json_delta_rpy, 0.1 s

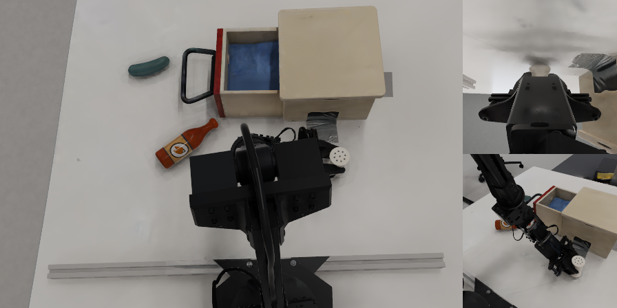R 226 -86 32, 10 -75 -65, 99 15 -2, 24. Camera -1 0 742, 32 9 -94, 3 -100 -9

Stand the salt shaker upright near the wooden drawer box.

{"arm": {"position": {"x": -0.2, "y": -0.1, "z": -0.9}, "grip": 0.00}}
